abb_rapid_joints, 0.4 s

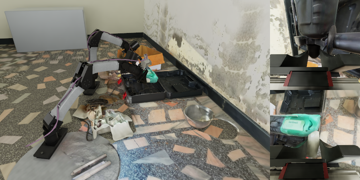R joints 51 138 131 -25 13 20, 437 180 179, 69 49 -53, 48 -86 -17, 44. L joints 34 96 70 -32 41 102, 395 476 155, 70 -31 -65, -72 -30 -63, 42. Camera 523 -958 729, -12 87 -48, 99 13 0
T_ROB_R: MoveAbsJ [50.6,138.4,130.7,-24.8,12.8,19.9], vmax, fine, tool0;
T_ROB_R: g_MoveTo 43.6;
T_ROB_L: MoveAbsJ [34.3,96.1,70.3,-32.3,40.7,101.8], vmax, fine, tool0;
T_ROB_L: g_MoveTo 41.6;

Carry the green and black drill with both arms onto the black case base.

T_ROB_R: MoveAbsJ [52.3,152.2,149.6,-32.9,10.4,19.5], vmax, fine, tool0;
T_ROB_R: g_MoveTo 0.0;
T_ROB_L: MoveAbsJ [40.5,96.4,67.1,-31.8,44.0,105.6], vmax, fine, tool0;
T_ROB_L: g_MoveTo 0.0;
